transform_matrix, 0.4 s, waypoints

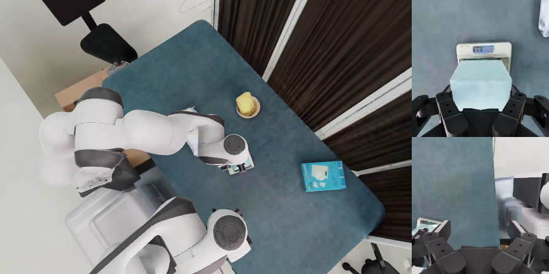R 323 -251 315, -1 2 -100, -100 3 1, 85. L 551 -90 85, 17 -6 -98, 29 96 0, 66. Camera 311 -193 1189, 15 24 -96, 84 -54 0
right matrix: -0.025 -1.000 -0.007 0.323 -1.000 0.025 0.019 -0.251 -0.018 0.008 -1.000 0.315; gripper: 0.085
left matrix: -0.941 0.292 0.170 0.551 0.286 0.956 -0.056 -0.090 -0.179 -0.004 -0.984 0.085; gripper: 0.066

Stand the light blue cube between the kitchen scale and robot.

left matrix: -0.902 0.402 0.157 0.418 0.396 0.916 -0.071 -0.105 -0.172 -0.002 -0.985 0.083; gripper: 0.026
